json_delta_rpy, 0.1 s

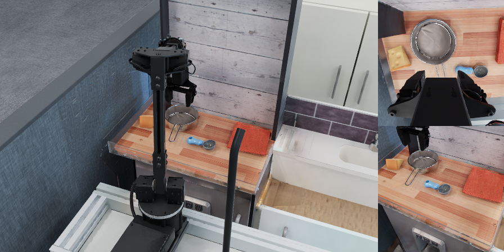R 331 112 114, 0 -2 -100, -3 -100 2, 51. Camera -516 -294 767, 72 32 -62, 40 -92 -1

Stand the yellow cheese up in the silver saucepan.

{"arm": {"position": {"x": 3.0, "y": 23.7, "z": -7.6}, "rotation": {"roll": 0.3, "pitch": -0.2, "yaw": 2.9}, "grip": 0.90}}
